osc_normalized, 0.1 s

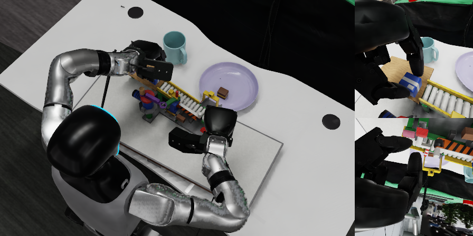R 338 -88 168, 26 24 -94, 75 57 35, 11, tips -8 76 129, -6 97 127, -48 45 62. L 389 135 179, -6 -17 -98, -100 7 5, 26, tips 6 -72 131, 6 -102 130, -40 -46 63. Camera -286 -384 1383, 42 27 -86, 55 -84 0

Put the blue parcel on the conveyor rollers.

[-0.002, 0.006, 0.002, -0.044, 0.005, 0.024, 0.98, 0.000, 0.000, 0.000, 0.000, 0.000, 0.000, 0.000, 0.000, 0.000, 0.001, -0.055, -0.014, 0.009, 0.000, 0.005, 1.00, 0.000, 0.000, 0.000, 0.000, 0.000, 0.000, 0.000, 0.000, 0.000]
